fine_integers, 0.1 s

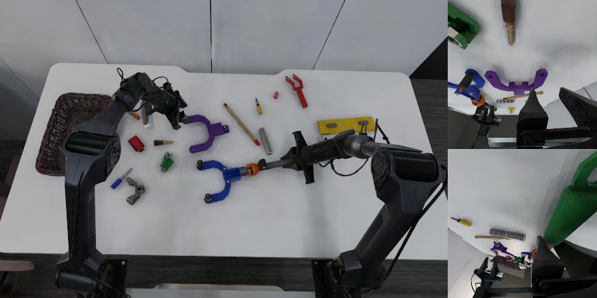R 339 -218 28, 10 55 -83, -94 -21 -25, 22. L 498 119 71, 14 -48 -86, 97 25 2, 50. Camera -9 15 903, 41 -3 -91, -1 -100 3
33892,-21780,2754,-20776,15442,3508,2187,49789,11881,7118,16494,21113,-4199,5021

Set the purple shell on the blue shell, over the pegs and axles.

33914,-21782,2763,-20781,15425,3489,0,49602,11841,6713,16392,21315,-4418,4928
